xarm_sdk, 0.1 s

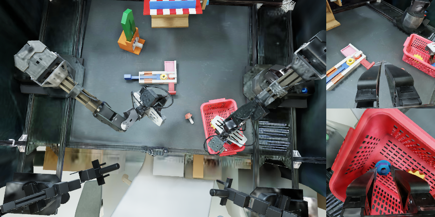R -245 -277 34, -29 1 -96, 64 75 -18, 25. L -108 -20 165, 59 -67 -45, -68 -71 16, 0. Camera -311 -21 1048, 18 1 -98, 6 -100 0
right.set_servo_cartesian([-245.2, -276.6, 34.3, -169.3, -12.8, 137.1])
right.set_gripper_position(360)
left.set_servo_cartesian([-107.9, -19.7, 165.1, 160.7, -61.8, -26.6])
left.set_gripper_position(0)

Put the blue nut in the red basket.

right.set_servo_cartesian([-243.2, -277.2, 29.8, -169.6, -12.7, 137.6])
right.set_gripper_position(167)
left.set_servo_cartesian([-107.8, -19.7, 165.0, 160.7, -61.8, -26.7])
left.set_gripper_position(1)
